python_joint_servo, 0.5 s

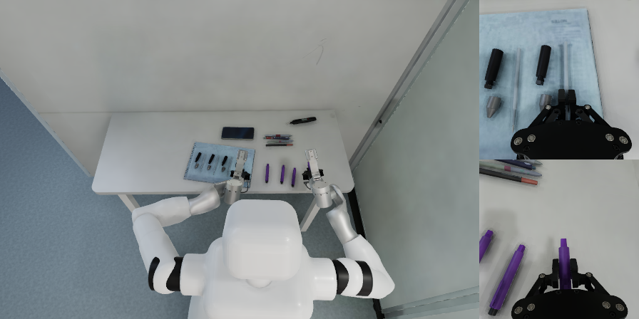R joints 8 38 -21 -113 43 54 -30, 518 -266 60, 79 -6 -61, 13 -95 27, 14. L joints -52 30 80 -98 -89 17 58, 525 42 22, 76 -14 -64, -18 -98 0, 4. Camera -152 49 1179, 54 0 -84, 2 -100 1
right.servo_j([0.148, 0.656, -0.371, -1.969, 0.745, 0.951, -0.520])
right.gripper.move(0.014)
left.servo_j([-0.899, 0.529, 1.402, -1.705, -1.561, 0.294, 1.019])
left.gripper.move(0.004)

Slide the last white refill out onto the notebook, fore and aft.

right.servo_j([0.071, 0.374, -0.235, -1.871, 0.886, 0.824, -0.808])
right.gripper.move(0.000)
left.servo_j([-0.898, 0.529, 1.403, -1.705, -1.561, 0.293, 1.019])
left.gripper.move(0.000)
